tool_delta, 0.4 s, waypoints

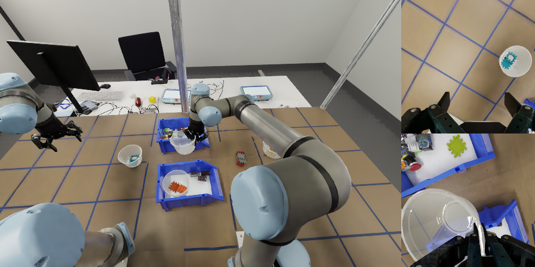R -35 674 548, -11 99 -11, 96 8 -27, 7. L -568 552 438, -2 100 4, 82 0 58, 90. Camera 901, 0 74 68, 100 0 0

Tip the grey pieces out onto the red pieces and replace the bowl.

R408339533507495429499 L500500500
